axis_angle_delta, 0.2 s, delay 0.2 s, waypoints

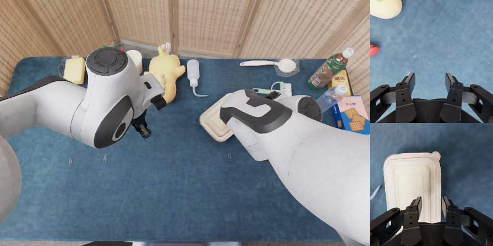R 542 -200 73, 25 23 -94, -63 -70 -34, 34. L 456 130 171, 0 1 -100, -75 -66 -1, 49. Camera 230 -29 833, 35 3 -93, 12 -99 1

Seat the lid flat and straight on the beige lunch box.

right position: -2.3 -0.5 6.5; rotation: 0.33 0.93 -0.16 1.7; gripper: 4.4
left position: 0.0 -0.1 0.0; rotation: 0.31 0.81 0.50 0.6; gripper: 4.9
